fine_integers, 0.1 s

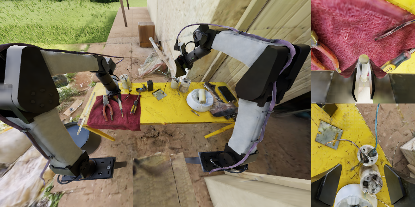R 498 -163 151, 33 55 -77, 84 -54 -3, 82. L 354 234 47, 3 -8 -100, 33 -94 8, 15. Camera 18 24 515, 54 -5 -84, -5 -100 2
49769,-16275,15110,-23492,-12625,-8248,8209,35351,23362,4691,30163,5176,207,1524

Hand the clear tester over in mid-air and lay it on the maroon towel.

50062,-17352,12468,-23766,-12959,-7864,8184,35059,25101,2020,30887,5443,-58,0
